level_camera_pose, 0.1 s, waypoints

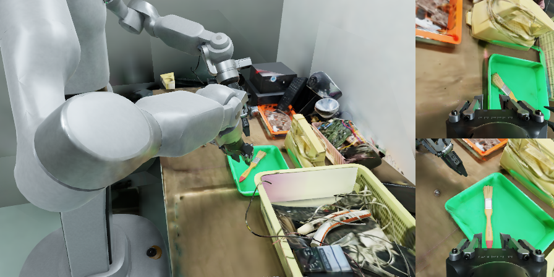R 102 530 709, 30 83 46, 84 0 -55, 31. L 131 535 874, 33 79 -51, 8 -56 -82, 30. Camera 600, 0 54 84, 100 0 0
R526633427530583546584500445031 L533634468533579449508444418030

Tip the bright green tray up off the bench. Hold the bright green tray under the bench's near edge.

R526636429530584546584500446029 L534637468532579448509443418027
